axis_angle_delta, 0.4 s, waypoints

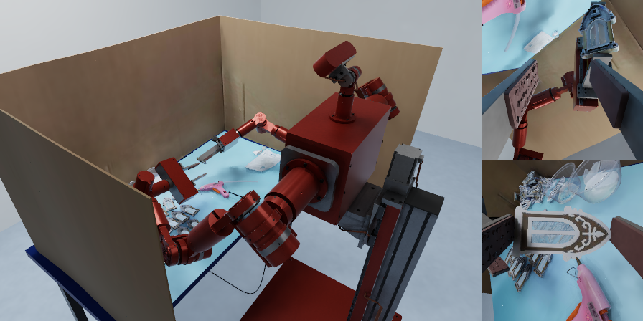R 567 -52 128, 39 83 -40, 50 -56 -66, 79. L 510 32 142, 5 -97 -24, 80 -11 59, 44. Camera -256 804 924, 49 -67 -56, -81 -59 0

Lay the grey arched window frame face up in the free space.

right position: 3.5 -1.7 -2.7; rotation: -0.95 -0.24 -0.20 17.7; gripper: 6.8
left position: -0.8 2.6 -3.1; rotation: 0.84 -0.39 -0.37 26.1; gripper: 4.3
